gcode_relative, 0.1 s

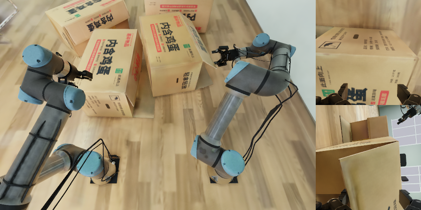R 695 -359 253, 5 98 -21, 13 21 97, 87. L 377 401 412, 46 -1 -89, 1 100 -1, 87. Camera -182 -3 1037, 53 2 -85, 0 -100 -2

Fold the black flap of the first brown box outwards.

T1 G91 G1 X-0.1 Y0.7 Z18.5 A-4.4 B-2.1 C0.8 S60.7
T2 G91 G1 X0.0 Y0.0 Z0.0 A0.0 B0.0 C0.0 S87.6
